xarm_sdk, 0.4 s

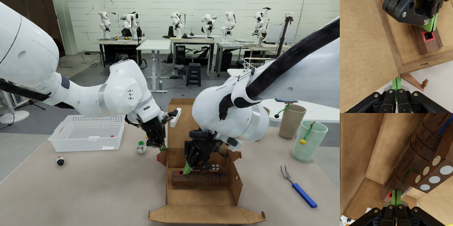R 381 -64 68, -2 37 -93, -87 -47 -17, 0. L 461 24 88, 1 -36 -93, -97 23 -11, 0. Camera -99 -21 540, 88 4 -47, 5 -100 1
right.set_servo_cartesian([381.2, -63.8, 67.6, -169.5, 19.5, -58.2])
right.set_gripper_position(2)
left.set_servo_cartesian([461.0, 24.5, 88.4, -173.6, -20.4, -105.9])
left.set_gripper_position(1)

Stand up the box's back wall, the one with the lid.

right.set_servo_cartesian([381.2, -63.5, 60.6, -169.6, 19.4, -58.1])
right.set_gripper_position(0)
left.set_servo_cartesian([467.5, 31.7, 86.7, -174.1, -20.8, -106.1])
